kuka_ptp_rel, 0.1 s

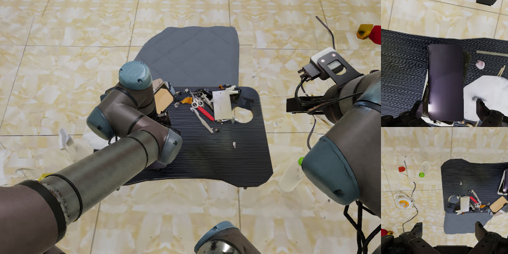R joints 45 -126 110 -93 -70 -42, 372 -286 425, 47 2 -88, -2 100 1, 88. L joints 60 -81 121 -129 -90 -42, 468 112 78, 0 0 -100, -21 98 0, 87. Camera 31 -25 967, 46 0 -89, 4 -100 2

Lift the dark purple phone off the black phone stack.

L: PTP_REL {A1 -0.01, A2 0.03, A3 0.02, A4 -0.07, A5 0.00, A6 -0.01}
